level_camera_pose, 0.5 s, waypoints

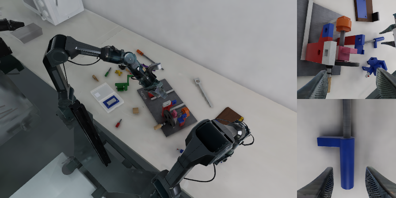R 324 877 310, -4 100 -8, 68 9 73, 40. L 53 715 541, 64 71 -29, 47 -66 -59, 59. Camera 907, 0 81 58, 100 0 0
R581719327496600492568509573040 L513679385564571471547434441059

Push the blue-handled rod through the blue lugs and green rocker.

R581722327495600492568509572041 L513679385564571471547434441060
